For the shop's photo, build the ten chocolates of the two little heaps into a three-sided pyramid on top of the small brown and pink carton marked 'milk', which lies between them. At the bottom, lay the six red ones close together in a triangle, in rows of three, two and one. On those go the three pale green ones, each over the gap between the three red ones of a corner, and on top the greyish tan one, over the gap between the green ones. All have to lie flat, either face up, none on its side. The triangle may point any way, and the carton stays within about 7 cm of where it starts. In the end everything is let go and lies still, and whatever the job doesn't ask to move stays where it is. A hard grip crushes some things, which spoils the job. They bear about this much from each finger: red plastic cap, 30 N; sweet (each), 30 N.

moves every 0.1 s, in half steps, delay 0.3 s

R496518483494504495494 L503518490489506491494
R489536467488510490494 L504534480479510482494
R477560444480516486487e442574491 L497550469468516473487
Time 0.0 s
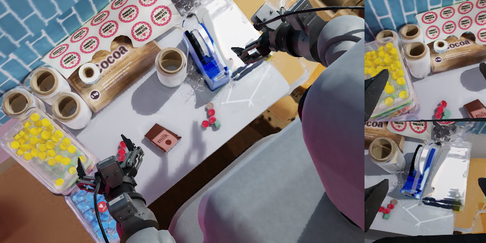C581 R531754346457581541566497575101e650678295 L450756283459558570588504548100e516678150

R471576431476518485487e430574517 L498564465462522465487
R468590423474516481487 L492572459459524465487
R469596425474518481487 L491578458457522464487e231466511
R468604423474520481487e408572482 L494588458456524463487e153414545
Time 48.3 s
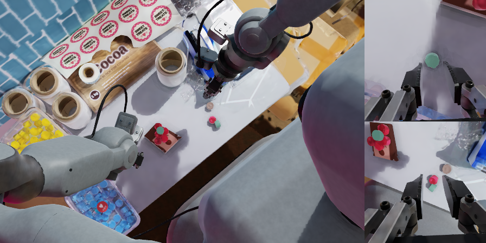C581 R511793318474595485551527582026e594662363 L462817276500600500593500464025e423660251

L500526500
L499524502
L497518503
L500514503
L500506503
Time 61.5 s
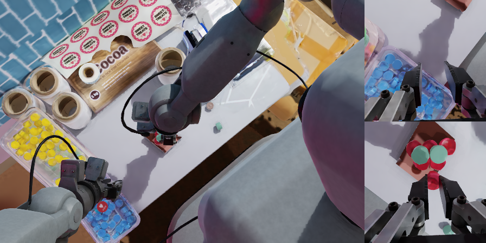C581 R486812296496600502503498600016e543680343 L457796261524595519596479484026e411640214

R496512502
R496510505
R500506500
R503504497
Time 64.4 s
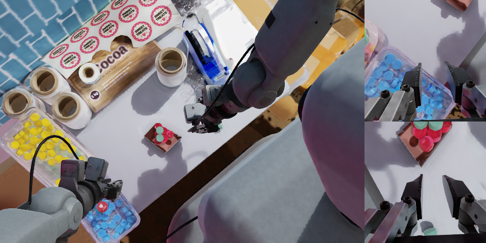C581 R501808300444581483474502597026e574675356 L457796261524595519596479484026e411640214

R570538535497484531500
R529522525501492517500
R511516515e520512486
R496502505e517502496
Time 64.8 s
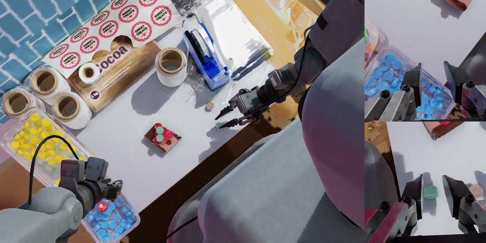C581 R518812303424555466458498591026e589681352 L457796261524595519596479484026e411640214

R499500507
R502502504
R500502506
R500500506
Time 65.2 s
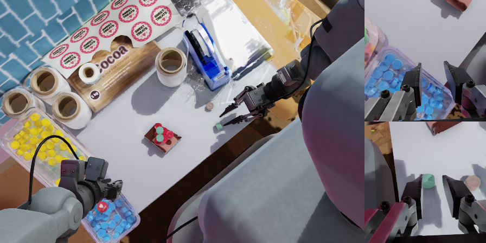C581 R519813304423554465457496590026e591684349 L457796261524595519596479484026e411640214

R500500503
hold
hold
hold
hold
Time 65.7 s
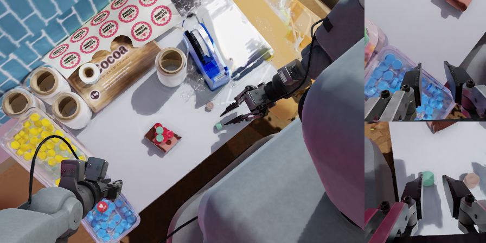C581 R519814304423555466457496590026e592684349 L457796261524595519596479484026e411640214

hold
R499504492500500500507
R497508482500502500507
R491520479500502500506
R486530483e511532468
R485528493e519530469
R489524501
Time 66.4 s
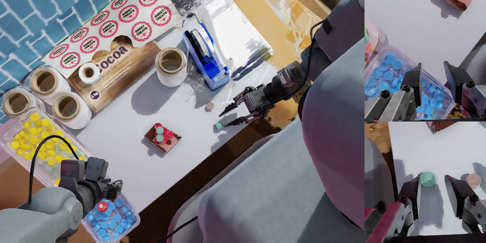C581 R519815302423555466457496590033e592686348 L457796261524595519596479484026e411640214

R497516500
R497506497
hold
hold
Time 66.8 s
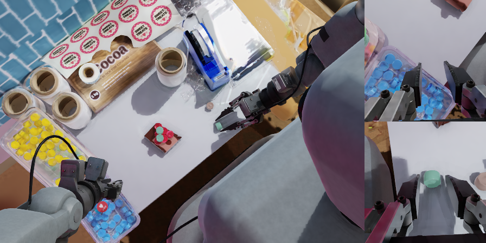C581 R516820301423555466457496590033e593690344 L457796261524595519596479484026e411640214

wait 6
R500500500500500500494
R500500500500500500494
R500500500500500500487
R500500500500500500487
R500500500500500500487
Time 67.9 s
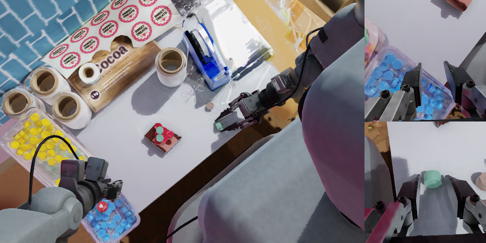C581 R516820301423555467458496591029e593690343 L457796261524595519596479484026e411640214

R500500500500500500488
R500500500500500500491
R500500500500500500494
R500500500500500500494
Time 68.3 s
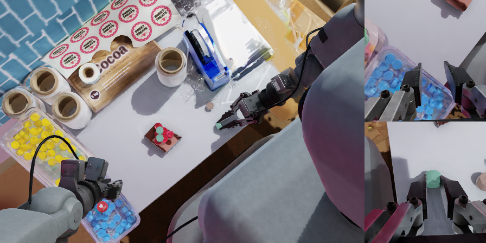C581 R516820301423555467458496591018e593690343 L457796261524595519596479484026e411640214

R500484500500500500504
R500470500
R500476503504504483500
R500490500510508467500e528454534
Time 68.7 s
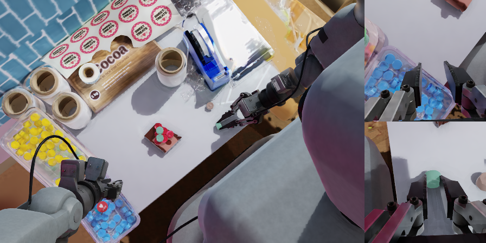C581 R516819301423555466458496591018e594689344 L457796261524595519596479484026e411640214

R491482492513512451500e522450536
R486480491518518439500
R478470489517518436500
R479472482517516436500
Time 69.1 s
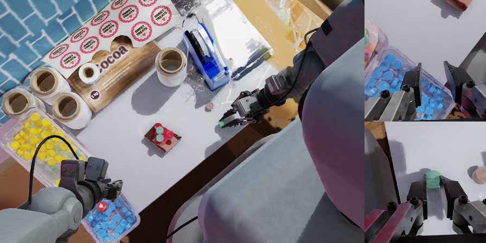C581 R520820303438575476462499593018e595683350 L457796261524595519596479484026e411640214

R480476486520514436500
R481480489520514436500
R481486495516512450500
R481492504513508463500e331470496
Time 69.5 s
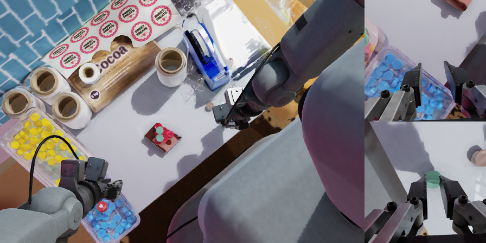C581 R521819303482598495476500597018e583680352 L457796261524595519596479484026e411640214

R496510523511502481500e382466500
R492520528508496496500
R510524516
R503518505e465490494
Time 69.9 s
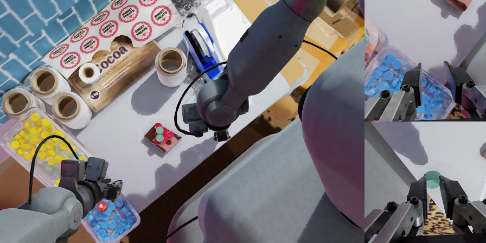C581 R518817300509600503483499599018e560682350 L457796261524595519596479484026e411640214

R502510501e469488497
R501502511
R499500510
R499500504
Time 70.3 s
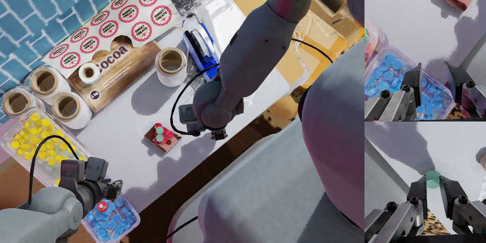C581 R519821301510599503482499598018e553680349 L457796261524595519596479484026e411640214

R499500504
hold
hold
hold
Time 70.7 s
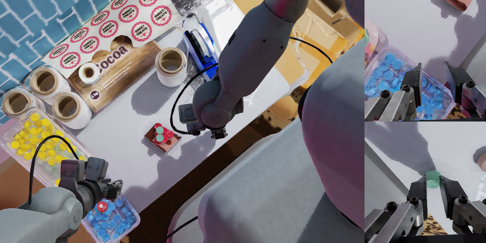C581 R519821302510599504482498598018e552679349 L457796261524595519596479484026e411640214

hold
R500500500500500500514
R500500500500500500509
R500500500500500500507
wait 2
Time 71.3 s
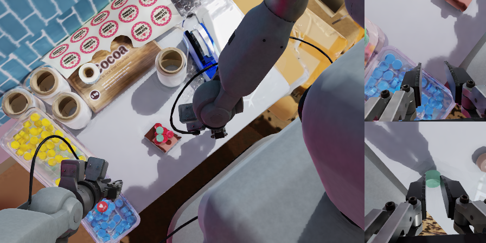C581 R519821302510599504482498598026e552679349 L457796261524595519596479484026e411640214

hold
R500484500
R500470500
R498474499499510507500e499472520
R495486496497518516500e512478520
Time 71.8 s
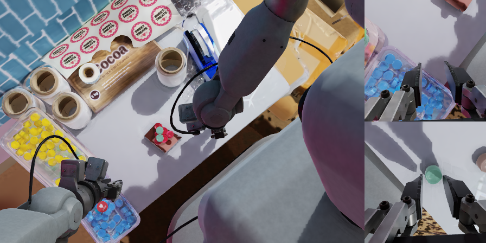C581 R519820302510599504482498598027e552678350 L457796261524595519596479484026e411640214

R503494500499516517500
R504496498499516517500
R504498493498510512500
R508498491
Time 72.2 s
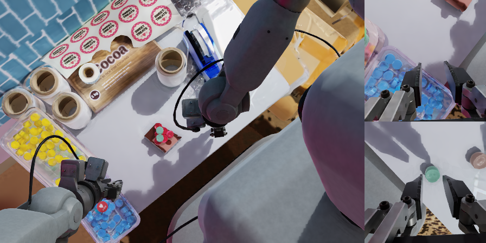C581 R518816303501600503491497600027e554675353 L457796261524595519596479484026e411640214

R502498494
R503500497
hold
hold
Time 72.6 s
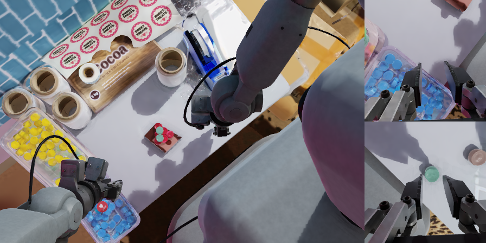C581 R518816302496600502496498600027e558675354 L457796261524595519596479484026e411640214

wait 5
R502512501
R502524504
R502528504
R502526501
R500520500
R502516501
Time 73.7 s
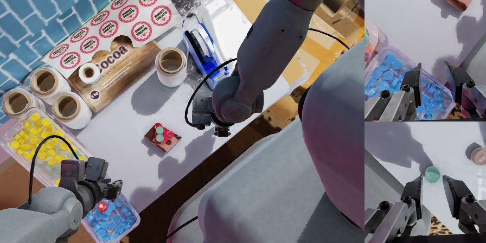C581 R519819302496600502496498600027e558677353 L457796261524595519596479484026e411640214

R500508500
hold
hold
hold
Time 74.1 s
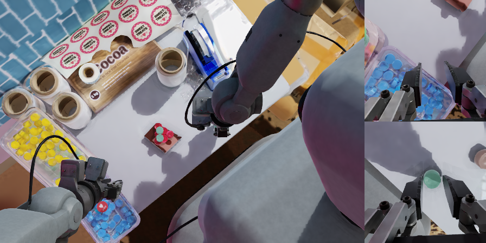C581 R519822303496600502496498600027e558678352 L457796261524595519596479484026e411640214

R498502499501500498494
R500502500501500498494
R500500500500500500487
R502500501500500500487
R502500501500500500489
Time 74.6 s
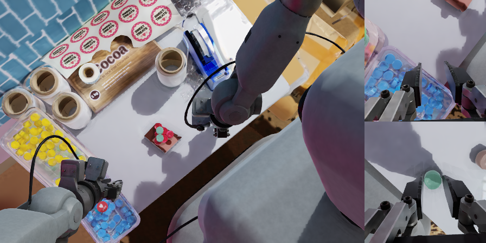C581 R518822302496600503496497600023e557679351 L457796261524595519596479484026e411640214

R502500501500500500491
R502500501500500500494
R502500501500500500494
R500484500500500500504
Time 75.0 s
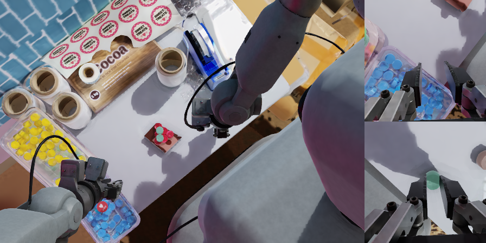C581 R519822302496600503496497600018e557679351 L457796261524595519596479484026e411640214

R500470500
R473464495
R447466489500502500500
R408462482499506502500
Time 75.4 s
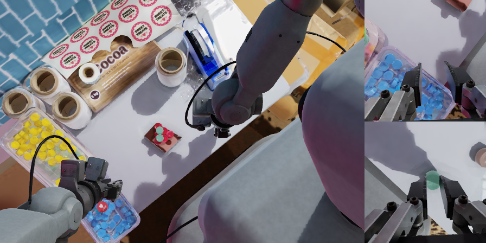C581 R519820302497600503496497600018e557678352 L457796261524595519596479484026e411640214

R387458478499506502500
R372458484500506503500
R375462484500506503500
R400478489502506501500
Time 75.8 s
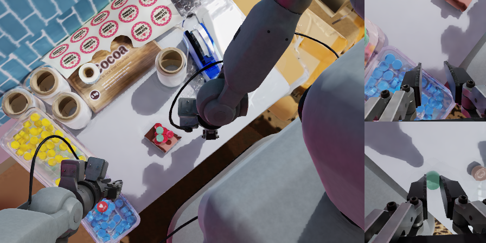C581 R506813299498600502499498600018e551676351 L457796261524595519596479484026e411640214

R424492494
R462500499
R486502498
hold
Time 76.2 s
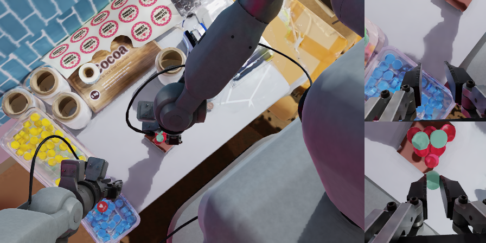C581 R486808296497600502502498600018e541676346 L457796261524595519596479484026e411640214

R498500496
R498498496
R498498496
hold
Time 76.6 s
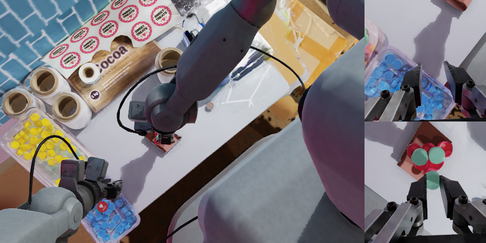C581 R484808296497600503503498600018e539676344 L457796261524595519596479484026e411640214

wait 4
R498510499
R496522499
R494524500
R496520505
R496514505
R497512503
R500508503
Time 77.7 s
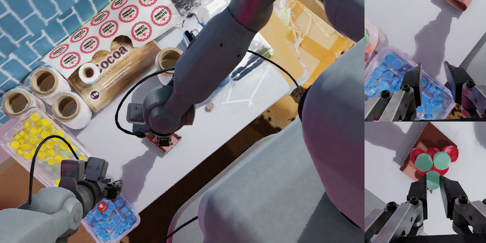C581 R483812295497600502503498600018e538678342 L457796261524595519596479484026e411640214

R502504501
R503502503
R503502503
R503502503
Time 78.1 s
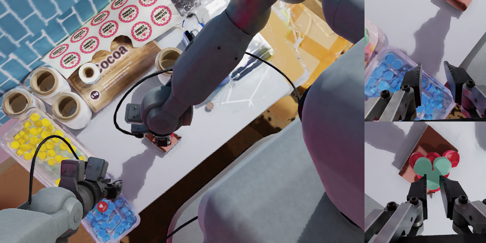C581 R482813296497600502503498600018e538678341 L457796261524595519596479484026e411640214

R503502503
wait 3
R500500500500502500514
R500500500500502500509
R500500500500500500507
hold
hold
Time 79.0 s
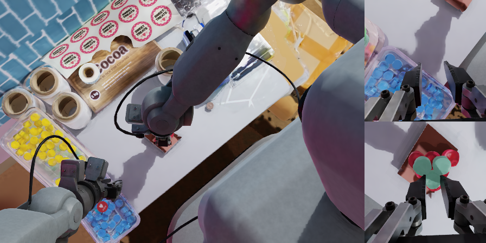C581 R483813296497600502503498600026e538678341 L457796261524595519596479484026e411640214

hold
R499486502
R500470500
R521476515500484500500
R542490528499468502500
R579506556501450498500
